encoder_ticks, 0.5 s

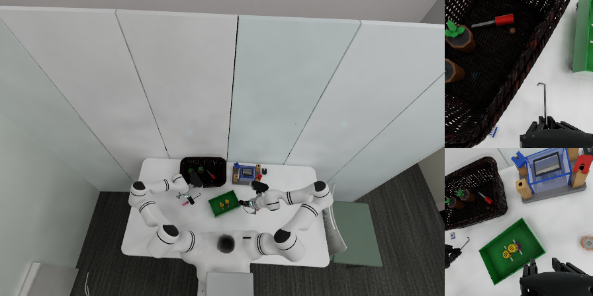R joints 62 65 12 125 -137 41 116, 261 -99 138, 23 34 -91, -9 -93 -36, 29. L joints -52 -75 -23 -87 -77 53 181, 302 211 50, 3 -8 -100, -83 -55 2, 3. Camera -141 22 1462, 50 1 -86, 3 -100 1
2756,2785,2181,3470,490,2519,3368,29,1459,1199,1789,1058,1174,2646,4111,3

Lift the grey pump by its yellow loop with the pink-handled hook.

2564,2754,2229,3441,420,2271,3360,28,1548,1248,1722,956,1211,2602,3883,0
